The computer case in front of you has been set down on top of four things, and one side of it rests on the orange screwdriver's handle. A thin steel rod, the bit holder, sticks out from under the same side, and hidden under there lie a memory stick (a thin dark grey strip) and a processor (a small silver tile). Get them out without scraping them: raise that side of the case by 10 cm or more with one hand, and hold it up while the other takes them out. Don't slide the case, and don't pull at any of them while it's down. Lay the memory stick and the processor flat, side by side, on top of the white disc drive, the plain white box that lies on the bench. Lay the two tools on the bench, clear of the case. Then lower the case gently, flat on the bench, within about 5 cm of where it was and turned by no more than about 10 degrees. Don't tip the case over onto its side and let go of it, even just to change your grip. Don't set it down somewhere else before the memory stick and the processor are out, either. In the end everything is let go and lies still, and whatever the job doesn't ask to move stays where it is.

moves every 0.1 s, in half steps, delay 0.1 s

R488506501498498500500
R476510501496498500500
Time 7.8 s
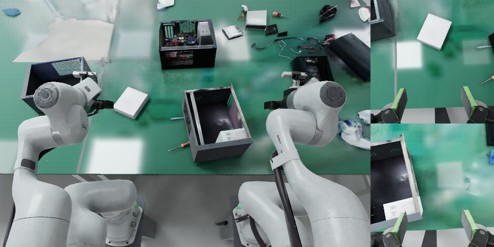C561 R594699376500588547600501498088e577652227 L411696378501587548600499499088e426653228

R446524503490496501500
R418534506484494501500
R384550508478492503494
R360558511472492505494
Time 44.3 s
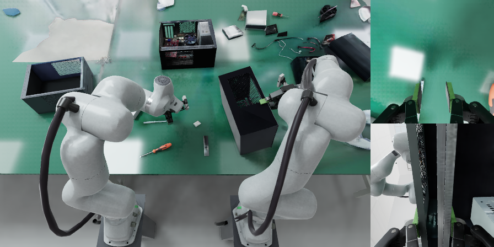C561 R585724397403518482518598503044e596643334 L481780408501600500534500406044e438639331

R502510494502496494490 L667506511500446502506
R502510496502496494490 L657522518498450502500
R502510494502496494490 L630544525498464502500
R502510494502496494490 L606562532498474502500
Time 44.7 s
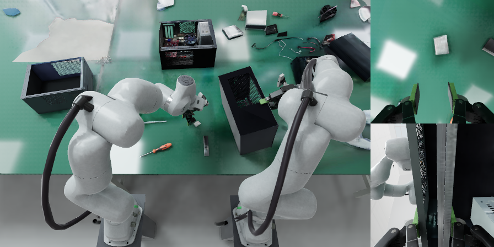C561 R585724397403518482518598503044e596643334 L505778406501600500555499417050e446642332

R502510496502496494490 L572564534500484502500
R502510494502496494490 L546560536500490504500
R502510494502496494490 L526544533500492504500
R502510496502496494490 L516528529502494504500
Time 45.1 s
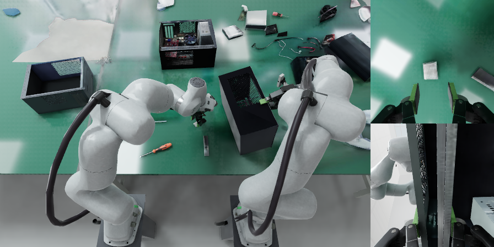C561 R585724397403518482518598503044e596643334 L514784407502600498559498419050e452647337

R502510494502496494490 L509518524502494504500
R502510496502496494490 L505512520502496504500
R502510494502496494490 L505512518502496504500
R502510496502496494490 L505514516502496504500
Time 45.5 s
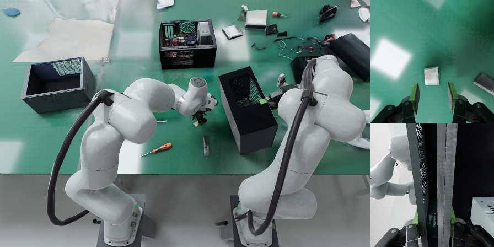C561 R585724397403518482518598503044e596643334 L514785408502600499560498420050e453649338

R502510496502496494490 L505514514502496504500
R500510494502496494490 L505512510
R500510496502496494490 L502510508
R500510494502496494490 L500504506
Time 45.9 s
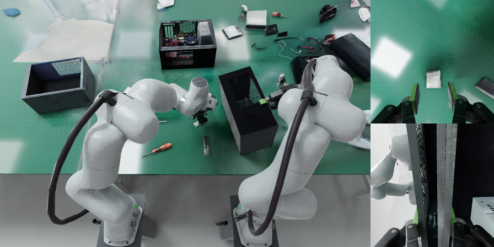C561 R585724397403518482518598503044e596643334 L515787410501600499562499421050e454650339

R502510496502496494490 L496500504
R500510496502496494490 L494496502
R500510494502496494490 L496496498
R500510496502496494490 L496496498
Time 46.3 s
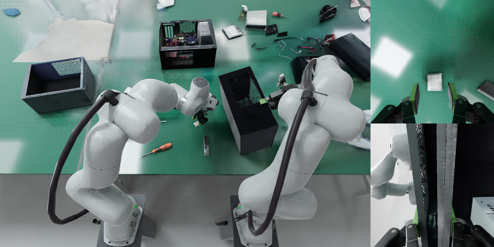C561 R585724397403518482518598503044e596643334 L515787411500600499561500421050e455651339

R500510494502496494490 L498496496
R500510496502496494490 L498496496
R500510496502496494490 L498496496
R500510494502496494490 L498496496
R500510494502496494490 L498496496
R500510494502496494490 L498502496500502500492
R500510494502496494490 L498508494500502500492
R500510496502496494490 L500514494500502500491
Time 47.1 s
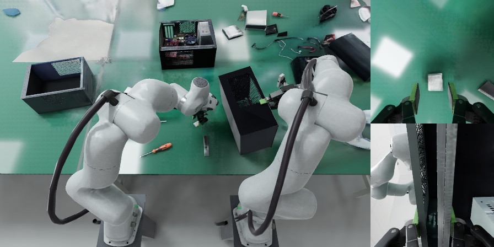C561 R585724397403518482518598503044e596643334 L515787411500600500561500421043e455651339

R500510496502496494490 L500520494
R500510494502496494490 L502524494500504500500
R500510494502496494490 L504524494
R500510496502496494490 L506526496
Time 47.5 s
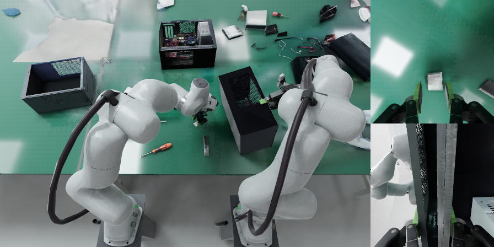C561 R585724397403518482518598503044e596643334 L514788410499600499560500420041e455651340

R500510494502496494490 L506528498
R500510494502496494490 L508526500
R500510494502496494490 L510524501
R500510496502496494490 L510520503
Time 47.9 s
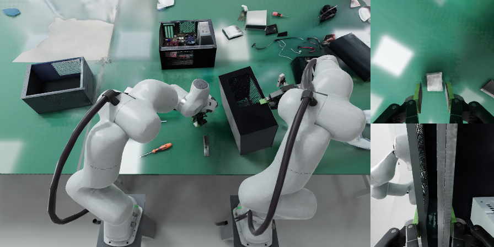C561 R585724397403518482518598503044e596643334 L514790409498600499560500420041e455652340

R500510494502496494490 L510518503
R500510494502496494490 L510516503
R500510494502496494490 L510514503
R500510494502496494490 L510514503
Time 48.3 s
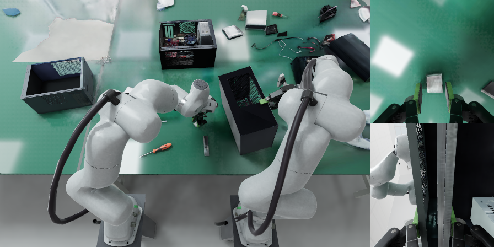C561 R585724397403518482518598503044e596643334 L514791410499600499560500420041e456652340

R500510496502496494490 L506510502
R500510494502496494490 L504506502
R500510494502496494490
R500510494502496494490 L500496502
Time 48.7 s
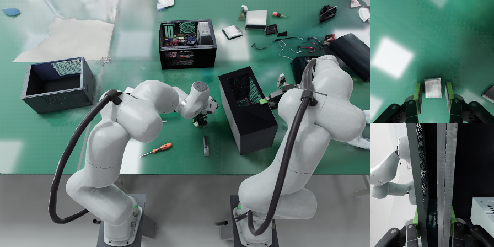C561 R585724397403518482518598503044e596643334 L515793409500600500560500420041e456653341

R500510494502496494490 L500496502
R500510494502496494490 L500496502
R500510494502496494490 L500496502
R500510494502496494490 L500496502
R500510494502496494490
R500510494502496494490
R500510494502496494490
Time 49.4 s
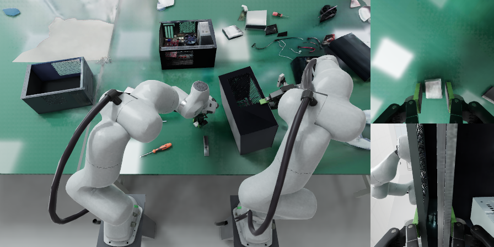C561 R585724397403518482518598503044e596643334 L515792410500600500560500420041e456653341

R500510494502496494490
R500510494502496494490 L498500498500500500460
R500510494502496494490 L498500500500500500460
R500510494502496494490 L498500498500500500460
R500510494502496494490 L498500498500500500472
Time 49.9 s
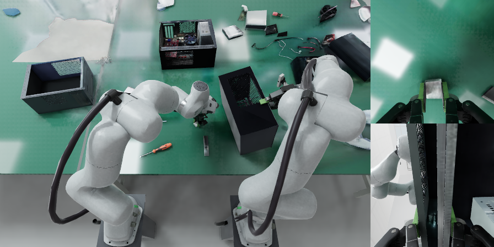C561 R585725397403518482518598503044e596643334 L515792410500600500560500420028e456653341

R500510494502496494490 L498490498500500500472
R500510494502496494490 L498482498500500500472
R500510494502496494490 L482454503
R500510494502496494490 L466426510
R500510494502496494490 L421406524498494500490
R500510494502496494490 L380398534498490500490
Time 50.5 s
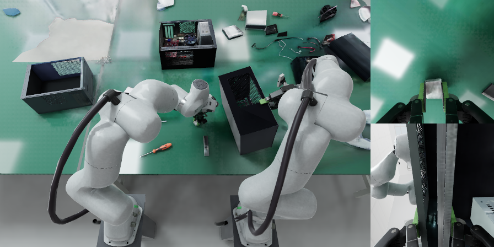C561 R585725397403518482518598503044e596643334 L513787413499600501560501420028e453650340

R500510494502496494490 L342408540498484498490
R500510494502496494490 L320422540496480498490
R500510494502496494490 L316436536496476496490
R500510494502496494490 L318444534496476496490
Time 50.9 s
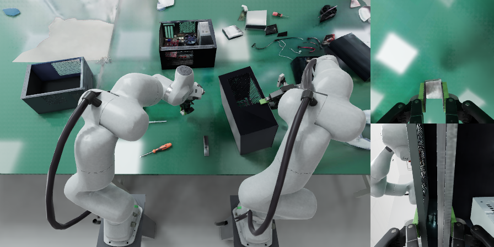C561 R585725397403518482518598503044e596643334 L489775423498600501567502425028e444644337

R500510494502496494490 L324458533496474496490
R500510494502496494490 L328468535496474496490
R500510496502496494490 L328482537496472494490
R500510496502496494490 L330492541498472494490
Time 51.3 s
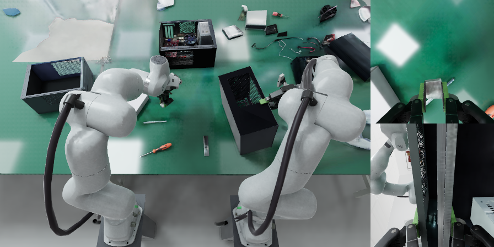C561 R585725397403518482518598503044e596643334 L460770432497600501576503435028e435641336

R500510494502496494490 L330496545498472494490
R500510494502496494490 L332498551498472494490
R500510494502496494490 L337502559498472494490
R500510494502496494490 L339510567498472494490
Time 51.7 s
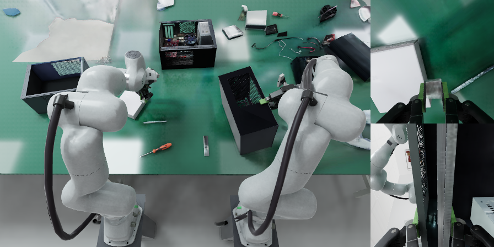C561 R585725397403518482518598503044e596643334 L432769438497600501584503446028e428642338

R500510494502496494490 L359528566498476494490
R500510494502496494490 L379546560498482494490
R500510494502496494490 L420560548498488494490
R500510494502496494490 L452566537498494494490
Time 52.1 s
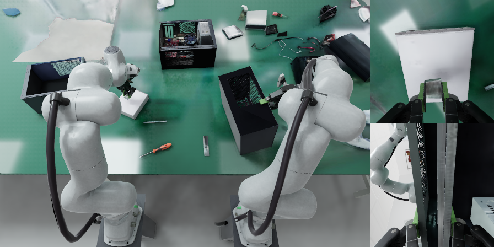C561 R585725397403518482518598503044e596643334 L410772446497600501590503456028e422646343

R500510496502496494490 L483558527498498494490
R500510494502496494490 L499546520500498494490
R500510494502496494490 L505530518502498494490
R500510494502496494490 L507520516502498494490
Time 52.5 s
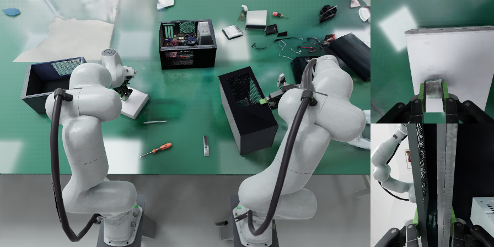C561 R585725397403518482518598503044e596643334 L407779447497600498590502456028e420650348

R500510494502496494490 L507512514502500494490
R500510494502496494490 L507510514504500494490
R500510494502496494490 L507510512504500494490
R500510494502496494490 L507510512502498494490
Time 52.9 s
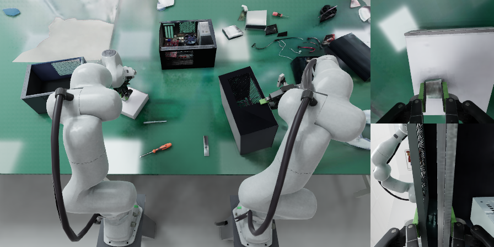C561 R585725397403518482518598503044e596643334 L407779448497600499590502456028e420651349

R500510494502496494490 L507510510502498494490
R500510494502496494490 L507510510502498494490
R500510494502496494490 L505510510
R500510494502496494490 L502508508
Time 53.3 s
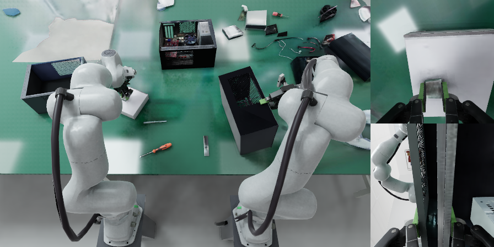C561 R585725397403518482518598503044e596643334 L408780448499600499590500457028e420652349

R500510494502496494490 L500504506
R500510494502496494490
R500510494502496494490
R500510494502496494490
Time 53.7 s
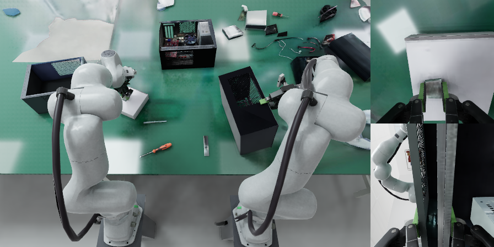C561 R585725397403518482518598503044e596643334 L408781449500600499590500457028e420652350

R500510494502496494490
R500510494502496494490
R500510494502496494490
R500510494502496494490
R500510494502496494490
R500510494502496494490
R500510494502496494490
R500510494502496494490 L500498498500500500515
